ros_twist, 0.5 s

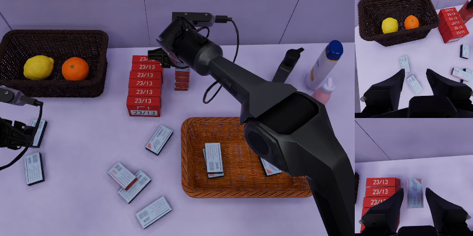R 520 -38 95, 49 -3 -87, -5 -100 1, 53. L 305 321 135, 48 -15 -86, -29 -96 1, 54. Camera 32 -19 685, 47 -1 -88, -1 -100 0

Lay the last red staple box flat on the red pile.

right_twist: {linear: {x: -0.009, y: 0.002, z: 0.044}, angular: {x: 0.02, y: -0.02, z: 0.02}}
right_gripper: {position: 0.054}
left_twist: {linear: {x: 0.000, y: 0.000, z: 0.000}, angular: {x: 0.00, y: 0.00, z: 0.00}}
left_gripper: {position: 0.054}
